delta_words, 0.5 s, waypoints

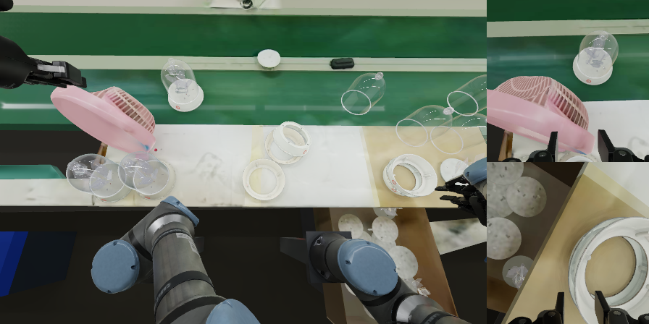R 666 656 122, -13 96 25, -47 -28 84, 32. L -359 345 298, 2 88 48, 100 -1 -2, 40. Camera 758, 1 94 33, 100 -1 0

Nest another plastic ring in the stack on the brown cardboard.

R left 73 up 2 away 107 tipnear 1 ccw 31 tipright 2 close 1 L close 1
